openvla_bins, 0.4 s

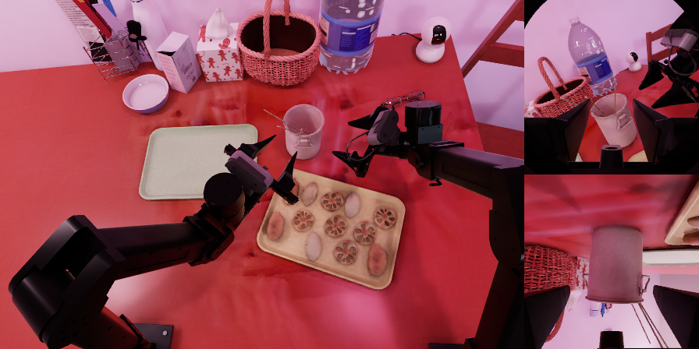R 193 -83 811, -73 -17 66, -50 80 -34, 88. L 42 -53 698, 58 -71 39, 78 62 -4, 52. Camera 778, -9 -49 -87

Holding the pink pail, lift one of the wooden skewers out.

105 124 156 122 124 116 255 135 121 132 128 128 129 117
